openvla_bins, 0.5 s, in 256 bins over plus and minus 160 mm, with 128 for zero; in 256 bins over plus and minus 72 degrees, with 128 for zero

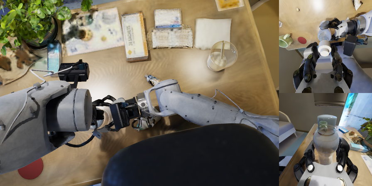R -145 78 889, -97 26 -3, -26 -96 7, 72. L -136 60 777, 2 11 99, 100 -3 -1, 41. Camera 1059, 0 -16 -99

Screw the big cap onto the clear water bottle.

128 128 128 128 128 128 130 129 132 142 128 127 129 64
